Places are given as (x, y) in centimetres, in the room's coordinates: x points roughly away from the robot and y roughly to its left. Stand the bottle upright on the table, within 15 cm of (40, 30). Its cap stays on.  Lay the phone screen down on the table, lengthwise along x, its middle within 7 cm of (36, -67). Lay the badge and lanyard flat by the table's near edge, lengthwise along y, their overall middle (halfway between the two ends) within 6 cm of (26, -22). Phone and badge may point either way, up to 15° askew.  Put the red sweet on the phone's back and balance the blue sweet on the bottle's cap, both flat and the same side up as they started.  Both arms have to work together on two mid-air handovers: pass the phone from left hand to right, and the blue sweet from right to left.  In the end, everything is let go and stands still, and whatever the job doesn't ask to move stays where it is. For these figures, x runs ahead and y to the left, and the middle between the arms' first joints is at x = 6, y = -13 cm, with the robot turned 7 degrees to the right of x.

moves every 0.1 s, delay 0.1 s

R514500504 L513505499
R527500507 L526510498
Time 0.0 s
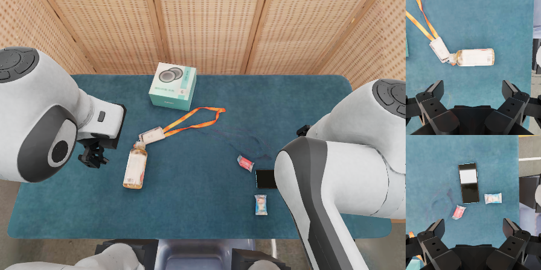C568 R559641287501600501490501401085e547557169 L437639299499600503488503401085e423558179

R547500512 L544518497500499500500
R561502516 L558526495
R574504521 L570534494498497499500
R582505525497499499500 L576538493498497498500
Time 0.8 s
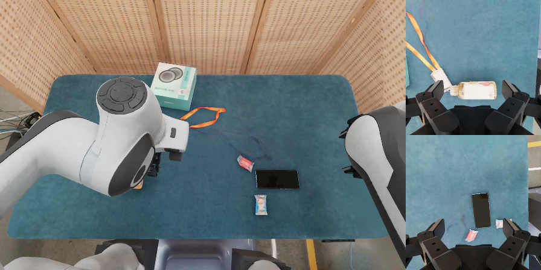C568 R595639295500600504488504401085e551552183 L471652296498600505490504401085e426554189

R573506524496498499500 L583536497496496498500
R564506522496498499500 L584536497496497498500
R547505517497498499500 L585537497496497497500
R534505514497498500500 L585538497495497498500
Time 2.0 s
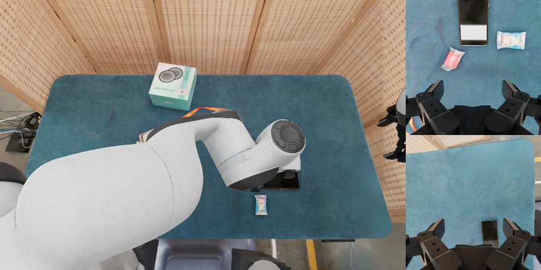C568 R622641304501600501490501401085e558549204 L541680291500600502497502400085e451557242

L569535502498498501500
L558531504498498502500
L542524506499498502500
R499499500 L530518507500498502500
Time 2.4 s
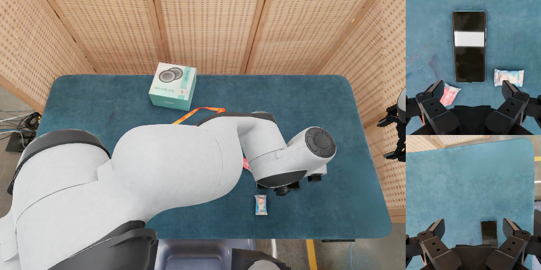C568 R623641304500600500490500400085e559549206 L562689289502600499498499400085e462568254

R498498499 L516511507501499503500
R498499499 L507507507502499503500
R498499499 L502504506502499503500
R498499499 L499503505502499503500
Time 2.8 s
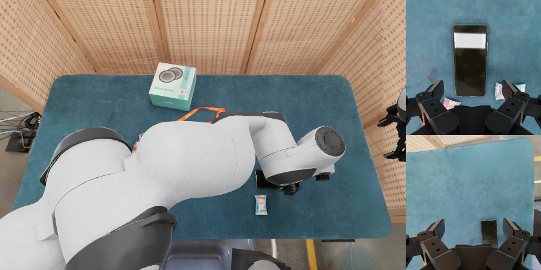C568 R623641304500600500490500400085e559549206 L568692290502600498499498400085e467573257

R498499499 L499504504502499503500
R498499499 L498504503502499503500
R498499499 L500504502
R498499499 L501504501
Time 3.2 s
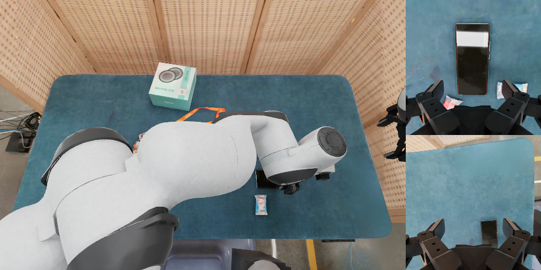C568 R623641304500600500490500400085e559549206 L567692290500600500499500400085e467573257

L501503501
L501502501
hold
hold
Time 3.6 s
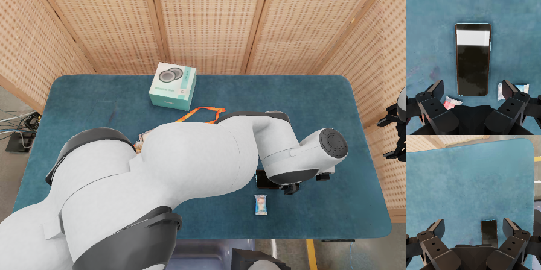C568 R622641304500600500491500400085e559549206 L568693291499600500500500400085e468574257

hold
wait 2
R500502499
hold
hold
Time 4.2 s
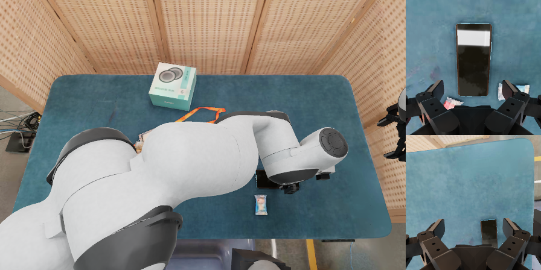C568 R622641304500600500491500400085e559549206 L568693291499600500500500400085e468574258

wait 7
L499506499
L499514499
L499526499
L499537499500501499500
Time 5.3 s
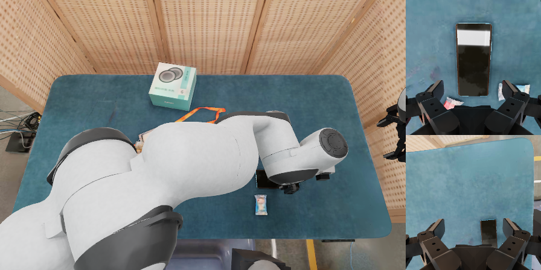C568 R622641304500600500490500400085e559549206 L568693291499600500499500400085e469574258

L501545500
L502548500
L503543500
L503537500
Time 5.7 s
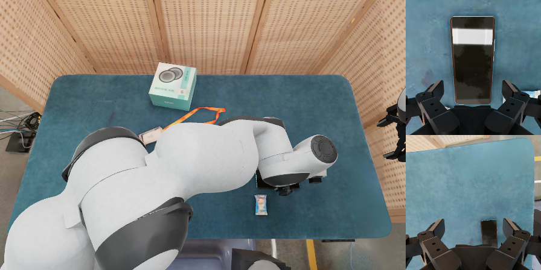C568 R622641304500600500490500400085e559549206 L567704291498600500498500400085e472578260

L504527501
L505519502
L506512503
L506508504
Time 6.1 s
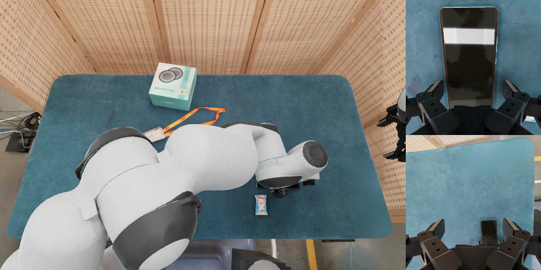C568 R622641304500600500490500400085e559549206 L566712290498600499498499400085e474582262

L506506504
L506505504
L506506504
L506506504
L505505503
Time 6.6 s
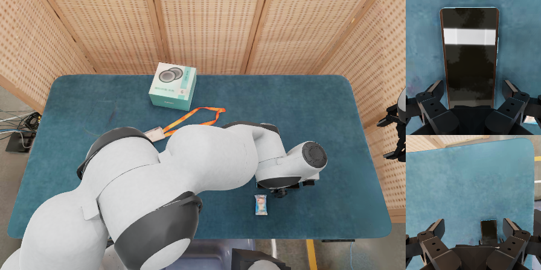C568 R622641304500600500490500400085e559549206 L567713290499600500498500400085e474583262

L504504502
L503503501
hold
hold
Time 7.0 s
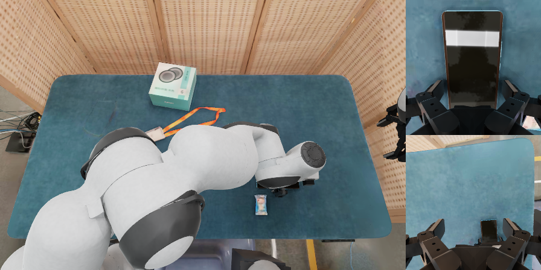C568 R622641304500600500490500400085e559549206 L568714291500600500499500400085e475584263

hold
L499498500
L499498500
L498499500
L498499499
L498499499
L498499499
L498499499
L498499499
L498499499
L498499499
L498499499
L498499499
L498499499
L498499499
L498499499
L498499500500501501495
L499498500500501501495
L499498500500501501491
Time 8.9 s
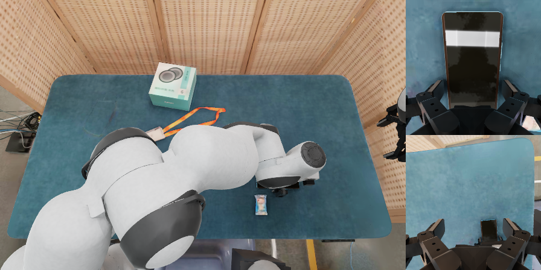C568 R622641304500600500490500400085e559549206 L568714291500600500499500400082e475584263

L499498500500501501495
L499499500500501501478
L499499500500501501483
L499500500500500500484
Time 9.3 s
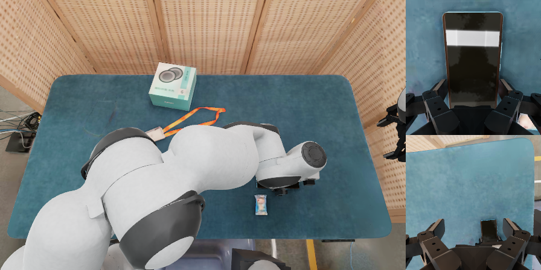C568 R622641304500600500490500400085e559549206 L568714291500600500498500400073e475584262

L500501500499500500486
L501501500499500500486
L501501501500500500486
L501491501
L500481501
L496467502496500498490
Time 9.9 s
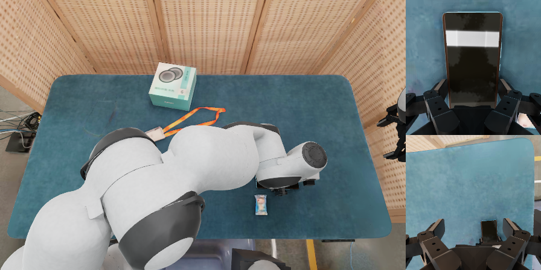C568 R622641304500600500490500400085e559549206 L567713291499600500498500400072e475583262

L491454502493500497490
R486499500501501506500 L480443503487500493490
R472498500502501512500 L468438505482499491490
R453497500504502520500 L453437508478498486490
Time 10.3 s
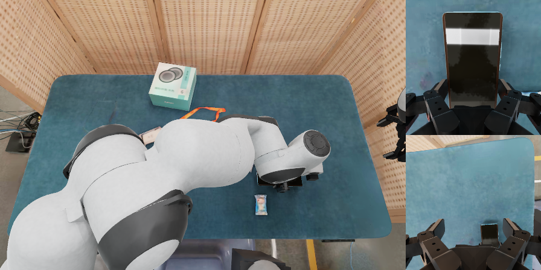C568 R621641304499600500490500401085e559549205 L566702292502600494498494400070e468578262

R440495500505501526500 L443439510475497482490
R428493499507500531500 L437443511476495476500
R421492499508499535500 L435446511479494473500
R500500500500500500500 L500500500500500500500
